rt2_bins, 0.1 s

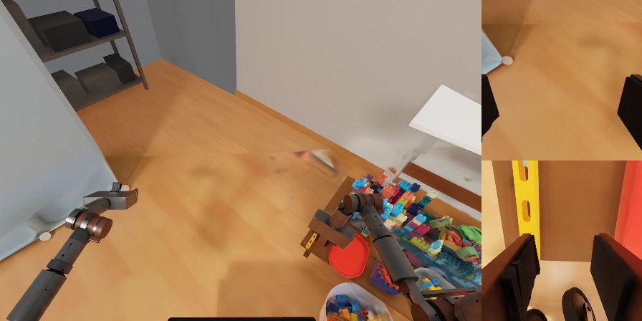R 520 -325 351, -1 4 -100, -60 -80 -3, 34. L 661 458 488, 74 2 -67, 1 -100 -1, 72. Base. Camera 155 -1 1254, 66 0 -75, 0 -100 0

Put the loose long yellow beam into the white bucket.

0 142 128 132 125 126 125 135 128 128 128 128 128 128 0 128 128 128
